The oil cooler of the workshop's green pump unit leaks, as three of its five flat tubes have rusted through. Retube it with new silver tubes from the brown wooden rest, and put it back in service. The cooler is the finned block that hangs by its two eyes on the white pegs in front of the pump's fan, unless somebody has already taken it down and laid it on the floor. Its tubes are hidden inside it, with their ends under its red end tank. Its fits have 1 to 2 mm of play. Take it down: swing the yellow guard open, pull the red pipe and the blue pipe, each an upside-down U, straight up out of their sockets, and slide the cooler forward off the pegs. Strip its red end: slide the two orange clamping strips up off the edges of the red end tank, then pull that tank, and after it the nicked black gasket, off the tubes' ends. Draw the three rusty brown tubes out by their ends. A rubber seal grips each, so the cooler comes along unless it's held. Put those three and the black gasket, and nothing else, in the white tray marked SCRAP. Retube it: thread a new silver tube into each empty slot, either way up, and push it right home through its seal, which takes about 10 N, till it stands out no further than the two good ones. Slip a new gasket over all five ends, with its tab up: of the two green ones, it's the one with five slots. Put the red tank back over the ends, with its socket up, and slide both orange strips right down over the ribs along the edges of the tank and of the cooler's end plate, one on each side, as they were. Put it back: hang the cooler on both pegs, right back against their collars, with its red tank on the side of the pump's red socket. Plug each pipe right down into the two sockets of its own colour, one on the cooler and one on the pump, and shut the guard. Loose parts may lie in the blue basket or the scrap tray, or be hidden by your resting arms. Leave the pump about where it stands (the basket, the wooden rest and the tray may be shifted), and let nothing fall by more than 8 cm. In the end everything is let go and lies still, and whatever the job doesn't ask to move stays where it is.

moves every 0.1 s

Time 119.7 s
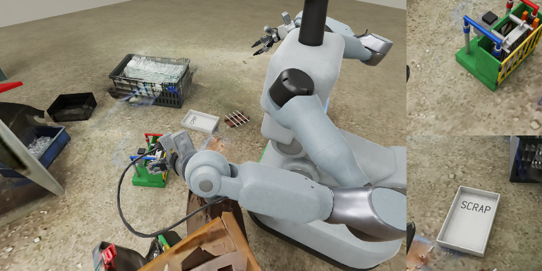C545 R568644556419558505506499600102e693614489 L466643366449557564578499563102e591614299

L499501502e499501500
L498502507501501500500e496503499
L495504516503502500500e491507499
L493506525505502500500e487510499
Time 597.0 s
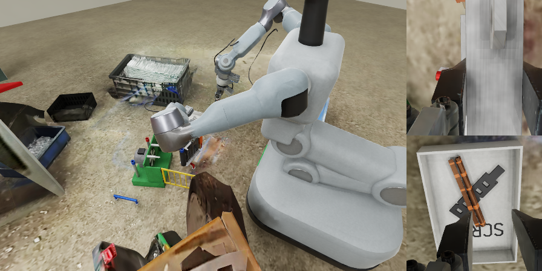C545 R522721534485599507462501407028e597588557 L484732458517594529585501448029e478613360

L487495498501494500490
L491495499501495500490e499492498
L490495500501495500490e498491498
L488495498501495500490
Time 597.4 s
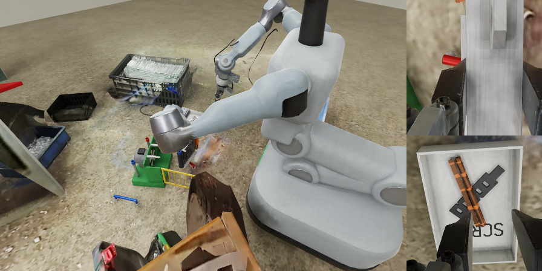C545 R522721534485599507462501407028e597588557 L480732456515594530589501454029e478612358

L487495497501494500490
L486496497501494500490
L487496498501494500490
L487495498501494500490e499491497
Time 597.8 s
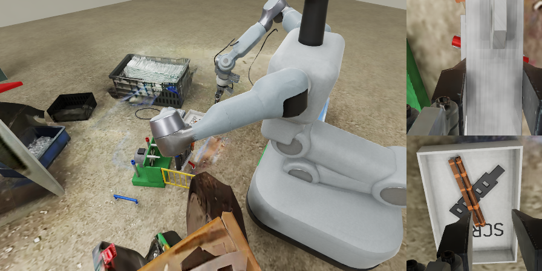C545 R522721534485599507462501407028e597588557 L475732453512594531592501461029e479612355

L489495499501495500490e498490499
L488495498501496501490
L487496498502494500490
L486497497501494500490
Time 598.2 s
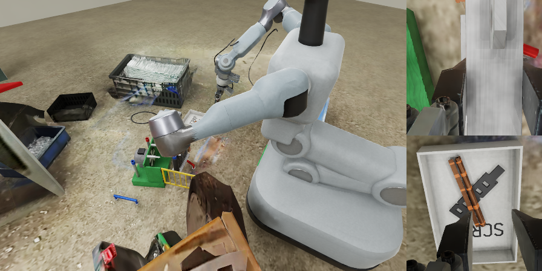C545 R522721534485599507462501407028e597588557 L471732450510594532595501469029e479610353

L486498498501494500490e499494498
L487497499501494500490e499493499
L486496497501494501490
L488496499501495501490
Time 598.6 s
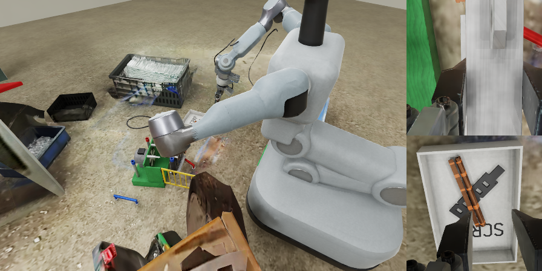C545 R522721534485599507462501407028e597588557 L465733447506594532598501478029e479608352

L490498500501496500490
L490501501502495499490e498496503
L487502500502494500490e498495503
L485502499500495501490
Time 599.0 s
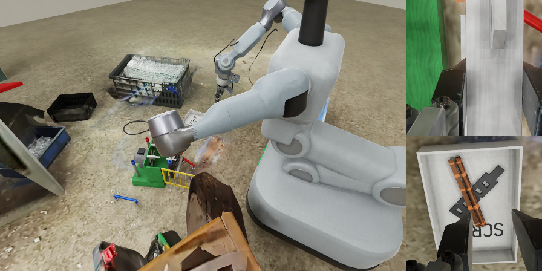C545 R522721534485599507462501407028e597588557 L461736444504594533599501486029e479608351

L488501502501496501490
L490501502501496500490
L494499503501497500490
L492498505
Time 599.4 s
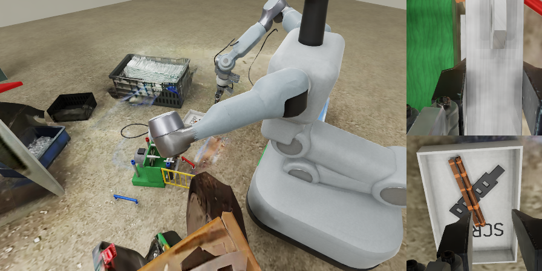C545 R522721534485599507462501407028e597588557 L458737443502595532600501490029e479609352

L492497507e497495508
L491498506502499499490e496494509
L490497506
L489497505
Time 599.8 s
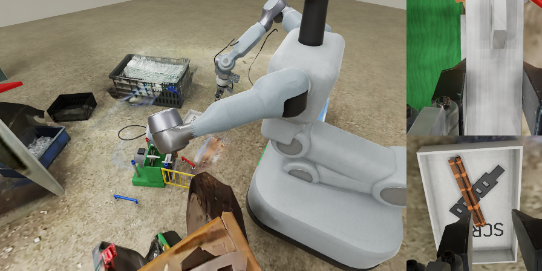C545 R522721534485599507462501407028e597588557 L454739443502594533600501492029e478608354

L492496506
L495496507
L495496507
L495496507
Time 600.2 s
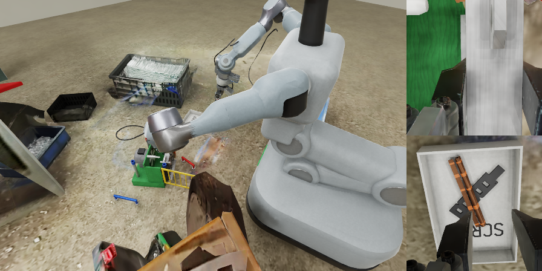C545 R522721534485599507462501407028e597588557 L452739443502594533600501492029e478608355

L495497507
L495497506e497495507
L496497506e497494507
L494495506
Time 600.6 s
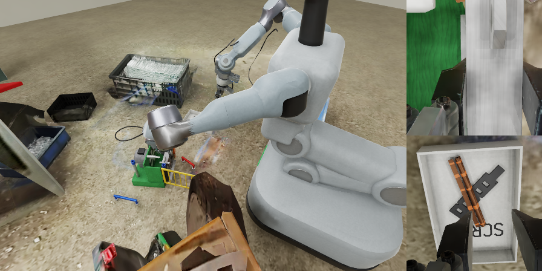C545 R522721534485599507462501407028e597588557 L451740443503594533600500491029e477607357

L492494507
L493495508
L494495508
L495495507
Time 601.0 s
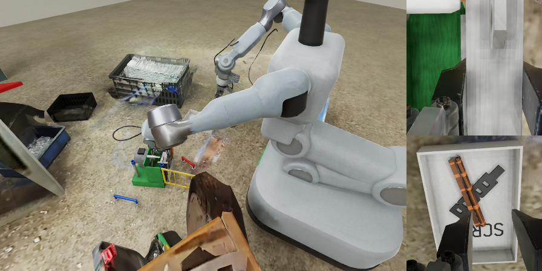C545 R522721534485599507462501407028e597588557 L449740443502594533600501492029e477607358

L495495507
L497495507
L498495507
L500495506
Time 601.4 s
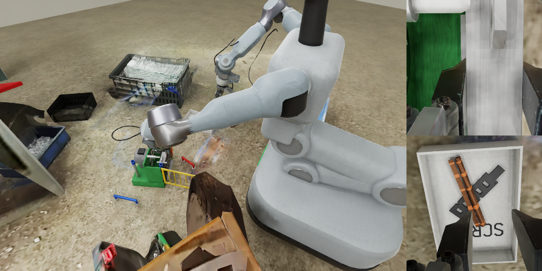C545 R522721534485599507462501407028e597588557 L448740443502594533600501492029e477607359

L500495506
L500495506
L500495507
L500495507
L500495506
L500495506
L500495506
L500495506
L500496506
L499497505
L500498503
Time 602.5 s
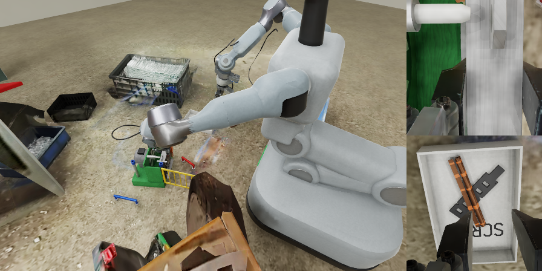C545 R522721534485599507462501407028e597588557 L448739444502594534600501491029e477607359

L500498502
L499498502
L499498502
L499499502
L499499502
L499499502
L499499502
L499499502
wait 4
L498499500500499501490
